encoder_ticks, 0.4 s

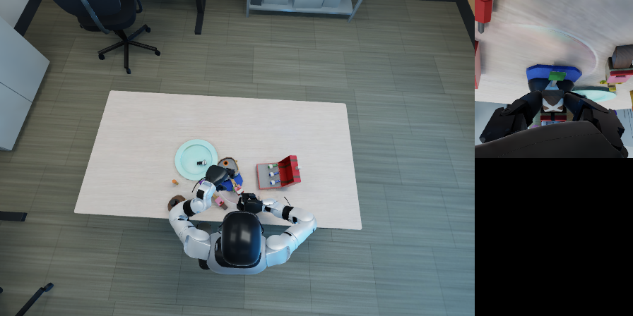R joints -55 -60 94 -8 -95 19 -47, 219 -13 80, 65 47 -60, -59 81 -1, 23, tips -9 67 130, -9 96 128, -47 41 57. L joints -43 41 -25 -46 41 50 -48, 258 58 224, -7 -38 -92, 86 -49 14, 42, tips 5 58 124, 5 109 130, 45 46 56. Camera 65 16 1132, 32 1 -95, 8 -100 1
1422,1365,3123,1955,965,2264,1508,23,-9,67,130,-9,96,128,-47,41,57,1561,2520,1769,1522,2513,2617,1499,42,5,58,124,5,109,130,45,46,56

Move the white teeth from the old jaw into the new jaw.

1336,1215,3108,1798,1056,2171,1524,0,-9,67,130,-10,96,128,-47,41,57,1360,2428,1597,1657,2521,2524,1472,49,5,58,124,5,109,130,45,46,56
